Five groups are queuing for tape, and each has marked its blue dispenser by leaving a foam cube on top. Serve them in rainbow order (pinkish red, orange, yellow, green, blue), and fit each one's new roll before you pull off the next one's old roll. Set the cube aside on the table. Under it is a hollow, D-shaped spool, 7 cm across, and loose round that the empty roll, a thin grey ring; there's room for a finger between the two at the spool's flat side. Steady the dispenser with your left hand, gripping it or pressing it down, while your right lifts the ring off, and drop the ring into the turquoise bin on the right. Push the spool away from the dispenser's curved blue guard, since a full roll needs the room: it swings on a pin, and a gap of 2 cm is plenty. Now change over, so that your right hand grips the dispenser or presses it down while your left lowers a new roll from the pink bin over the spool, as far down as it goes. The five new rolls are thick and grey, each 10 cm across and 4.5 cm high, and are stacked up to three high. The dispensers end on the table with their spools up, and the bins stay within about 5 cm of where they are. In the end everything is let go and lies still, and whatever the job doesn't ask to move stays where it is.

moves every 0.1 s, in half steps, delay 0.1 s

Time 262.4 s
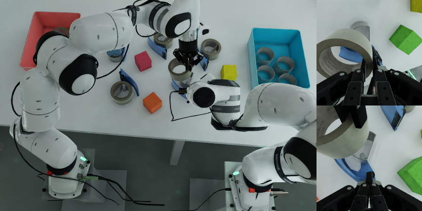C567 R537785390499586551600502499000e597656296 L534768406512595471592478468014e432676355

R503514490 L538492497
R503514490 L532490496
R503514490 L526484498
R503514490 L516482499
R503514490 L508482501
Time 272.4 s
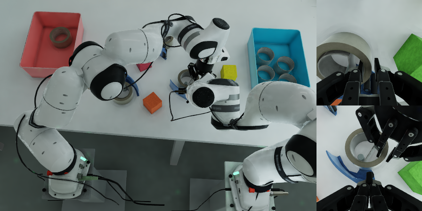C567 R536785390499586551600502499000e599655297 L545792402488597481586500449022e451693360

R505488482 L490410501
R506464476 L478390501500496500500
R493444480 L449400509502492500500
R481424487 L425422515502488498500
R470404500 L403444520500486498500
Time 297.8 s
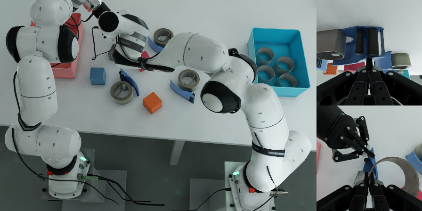C567 R455766450495586551600507497006e556692350 L455784464564567462551500586000e406690380

R587494484 L500514498
R591494482 L500514498
R599492483 L500514498
R581494485 L500514498
R585494484 L500514498
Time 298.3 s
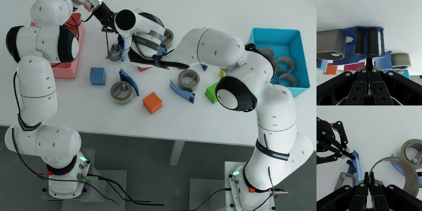C567 R470764450496586550600507496006e565682348 L455784464564567462551500586000e406690380

R589494484 L500514498
R597494484 L500514498
R579496485 L500514498
R583494484 L500514498
R587492486 L500514498
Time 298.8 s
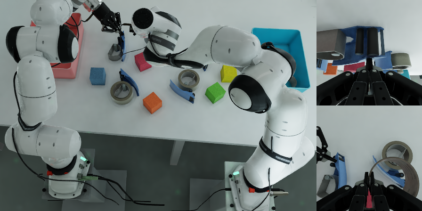C567 R485763451496586551600508494006e573674344 L455784464564567462551500586000e406690380

R597492488 L500514498
R577492489 L500514498
R581492489 L500514498
R585494486 L500514498
R595494488 L500514498
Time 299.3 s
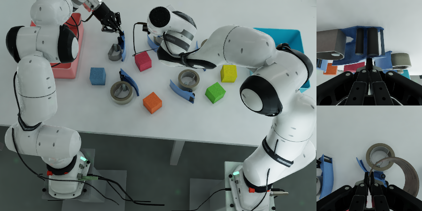C567 R499761451496586550600508494006e580668339 L455784464564567462551500586000e406690380

R579494489 L500514498
R584492490 L500514498
R586492490 L500514498
R596492492 L500514498
R578494491 L500514498
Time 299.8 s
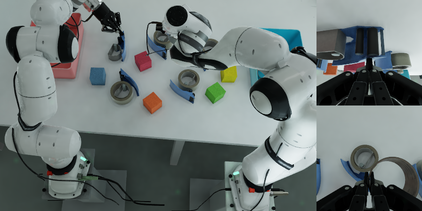C567 R513760451496587550600508494006e586664334 L455784464564567462551500586000e406690380

R582494491 L500514498
R583494488 L500514498
R594492490 L500514498
R576492491 L500514498
R580492491 L500514498
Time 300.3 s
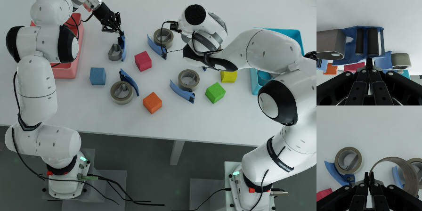C567 R528760452496587550600508494006e590661329 L455784464564567462551500586000e406690380

R582492491 L500514498
R594494492 L500514498
R576494491 L500514498
R578494491 L500514498
R579494489 L500514498
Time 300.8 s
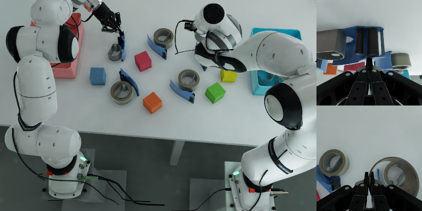C567 R543759453496587550600507494006e594659325 L455784464564567462551500586000e406690380

R592494492 L500514498
R574494491 L500514498
R576492491 L500514498
R578494491 L500514498
R588494492 L500514498
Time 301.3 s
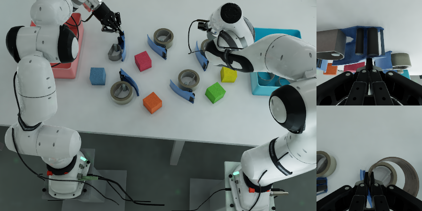C567 R557759453496587550600508494006e596658321 L455784464564567462551500586000e406690380

R572494491 L500514498
R574494491 L500514498
R576496491 L500514498
R588496492 L500514498
R570496493 L500514498
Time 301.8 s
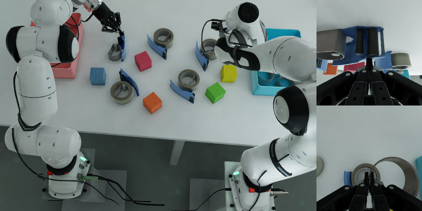C567 R571759453496587549600508494006e599657319 L455784464564567462551500586000e406690380

R572496493 L500514498
R574496493 L500514498
R586496492 L500514498
R570496493 L500514498
R572496493 L500514498
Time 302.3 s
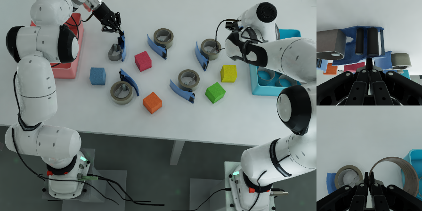C567 R587759454496587549600508494006e601657318 L455784464564567462551500586000e406690380

R574498493 L500514498
R584498494 L500514498
R566498494 L500514498
R568500493 L500514498
R570502495 L500514498
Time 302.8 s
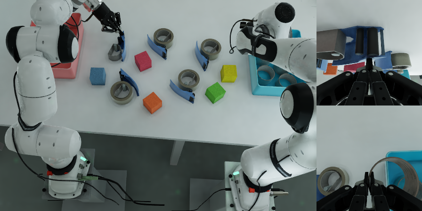C567 R601759454496587550600508494006e603657317 L455784464564567462551500586000e406690380

R582504497 L500514498
R564502498 L500514498
R566506500 L500514498
R570510501 L500514498
R582512505 L500514498
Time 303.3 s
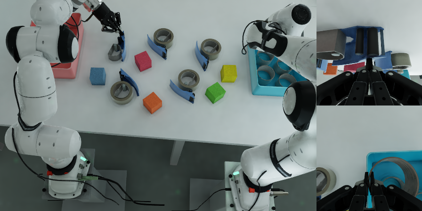C567 R615759454496586550600508494006e605657317 L455784464564567462551500586000e406690380

R567512506 L500514498
R569518511 L500514498
R571524515 L500514498
R586528520 L500514498
R570524521 L500514498
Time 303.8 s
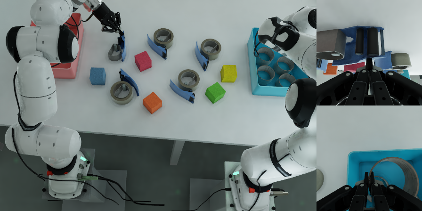C567 R629761452496586551599508494006e606657318 L455784464564567462551500586000e406690380

R560540522 L500514498
R544552523 L500514498
R538560524 L500514498
R536552524 L500514498
R528548524 L500514498
